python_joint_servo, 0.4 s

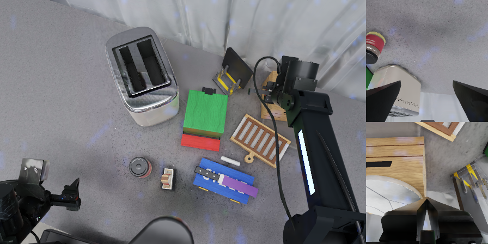R joints 7 138 116 -37 0 0, 584 -181 119, 49 6 -87, -12 99 0, 0. L joints 20 31 28 -51 6 8, 177 297 189, 55 10 -83, -18 98 0, 83. Camera 245 5 797, 25 7 -97, 27 -96 0
right.servo_j([0.115, 2.405, 2.025, -0.640, 0.002, 0.002])
right.gripper.move(0.000)
left.servo_j([0.353, 0.542, 0.487, -0.892, 0.112, 0.133])
left.gripper.move(0.083)

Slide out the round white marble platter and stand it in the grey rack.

right.servo_j([0.074, 2.434, 2.078, -0.666, -0.023, -0.037])
